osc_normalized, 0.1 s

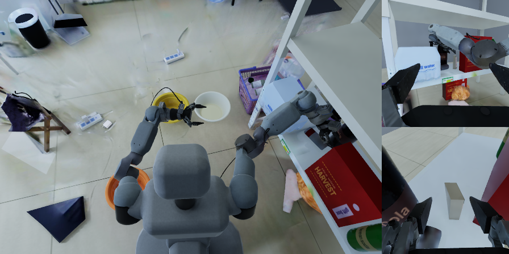R 305 -774 544, -56 -61 -56, -72 69 -2, 61. L 482 -111 591, -20 -96 21, -98 20 0, 101. Camera -187 -20 1618, 50 -1 -86, -4 -100 -1

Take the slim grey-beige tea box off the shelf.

[0.017, 0.018, -0.050, 0.054, -0.049, -0.042, -0.20, 0.000, 0.000, 0.000, 0.000, 0.000, 0.000, -1.00]
